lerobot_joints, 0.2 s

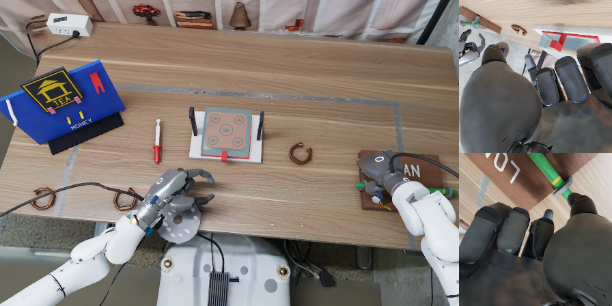R joints -85 -59 18 -120 -46 6 42, 447 -382 87, -1 -25 -97, -100 3 0, 30, tips -61 -144 231, -58 -183 231, -28 -136 138, -7 -141 132, 7 -153 121. L joints 70 59 34 -115 10 -12 24, 395 50 102, 7 -82 -57, 100 8 2, 31, tips -65 147 221, -65 187 220, -32 148 126, -15 158 120, 5 161 111. Camera 110 -17 1036, 39 2 -92, 5 -100 0
{"right_j1.pos": -84.8, "right_j2.pos": -58.8, "right_j3.pos": 18.0, "right_j4.pos": -120.0, "right_j5.pos": -45.9, "right_j6.pos": 5.7, "right_j7.pos": 41.5, "right_grip.pos": 31, "right_thumb_x.pos": -60.7, "right_thumb_y.pos": -143.9, "right_thumb_z.pos": 231.4, "right_index_x.pos": -58.5, "right_index_y.pos": -182.9, "right_index_z.pos": 230.6, "right_middle_x.pos": -28.2, "right_middle_y.pos": -136.3, "right_middle_z.pos": 137.7, "right_ring_x.pos": -6.8, "right_ring_y.pos": -140.8, "right_ring_z.pos": 132.4, "right_little_x.pos": 6.8, "right_little_y.pos": -152.6, "right_little_z.pos": 120.7, "left_j1.pos": 70.0, "left_j2.pos": 59.5, "left_j3.pos": 34.1, "left_j4.pos": -114.5, "left_j5.pos": 9.8, "left_j6.pos": -12.0, "left_j7.pos": 23.9, "left_grip.pos": 32, "left_thumb_x.pos": -65.0, "left_thumb_y.pos": 146.7, "left_thumb_z.pos": 220.8, "left_index_x.pos": -64.8, "left_index_y.pos": 187.3, "left_index_z.pos": 220.5, "left_middle_x.pos": -31.8, "left_middle_y.pos": 148.4, "left_middle_z.pos": 125.7, "left_ring_x.pos": -15.4, "left_ring_y.pos": 157.5, "left_ring_z.pos": 120.1, "left_little_x.pos": 4.8, "left_little_y.pos": 161.5, "left_little_z.pos": 111.0}

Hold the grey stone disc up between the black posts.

{"right_j1.pos": -84.8, "right_j2.pos": -58.8, "right_j3.pos": 18.0, "right_j4.pos": -120.0, "right_j5.pos": -45.9, "right_j6.pos": 5.7, "right_j7.pos": 41.5, "right_grip.pos": 34, "right_thumb_x.pos": -60.6, "right_thumb_y.pos": -143.9, "right_thumb_z.pos": 231.3, "right_index_x.pos": -58.4, "right_index_y.pos": -182.7, "right_index_z.pos": 230.5, "right_middle_x.pos": -28.2, "right_middle_y.pos": -136.3, "right_middle_z.pos": 137.7, "right_ring_x.pos": -6.8, "right_ring_y.pos": -140.8, "right_ring_z.pos": 132.4, "right_little_x.pos": 6.8, "right_little_y.pos": -152.6, "right_little_z.pos": 120.6, "left_j1.pos": 80.3, "left_j2.pos": 62.0, "left_j3.pos": 30.8, "left_j4.pos": -119.6, "left_j5.pos": -1.3, "left_j6.pos": -11.2, "left_j7.pos": 28.9, "left_grip.pos": 40, "left_thumb_x.pos": -65.5, "left_thumb_y.pos": 145.7, "left_thumb_z.pos": 221.0, "left_index_x.pos": -65.4, "left_index_y.pos": 188.5, "left_index_z.pos": 220.7, "left_middle_x.pos": -31.8, "left_middle_y.pos": 148.4, "left_middle_z.pos": 125.7, "left_ring_x.pos": -15.4, "left_ring_y.pos": 157.6, "left_ring_z.pos": 120.1, "left_little_x.pos": 4.8, "left_little_y.pos": 161.5, "left_little_z.pos": 111.0}
